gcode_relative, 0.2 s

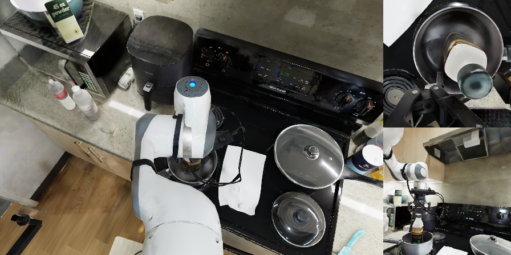R 465 91 263, 1 0 -100, -71 71 -1, 67. Camera 148 8 1036, 45 12 -89, 26 -97 0

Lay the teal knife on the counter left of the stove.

G91 G1 X-0.4 Y-0.4 Z18.3 A0.0 B0.0 C0.0 S66.8
